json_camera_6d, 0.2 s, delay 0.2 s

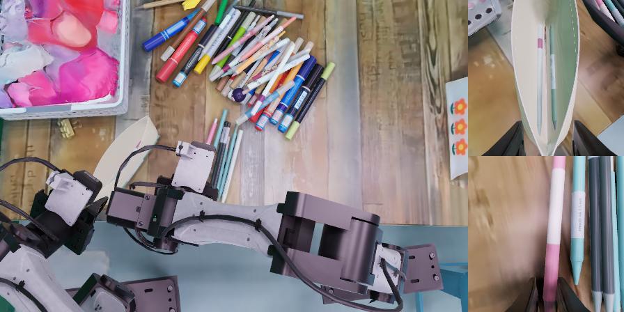R -76 53 1039, 7 -26 96, 97 23 -1, 15. L -234 67 963, 41 -44 80, 82 55 -12, 34. Camera 1044, 0 -19 -98
{"right": {"position": [-0.076, 0.053, 1.039], "rotation": [0.219, -0.939, -0.266, 0.973, 0.229, -0.010], "gripper": 0.015}, "left": {"position": [-0.234, 0.067, 0.963], "rotation": [0.387, -0.709, -0.589, 0.824, 0.552, -0.123], "gripper": 0.034}}

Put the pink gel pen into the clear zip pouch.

{"right": {"position": [-0.073, 0.045, 1.041], "rotation": [0.258, -0.931, -0.257, 0.963, 0.269, -0.008], "gripper": 0.016}, "left": {"position": [-0.234, 0.067, 0.963], "rotation": [0.388, -0.709, -0.589, 0.824, 0.553, -0.123], "gripper": 0.023}}
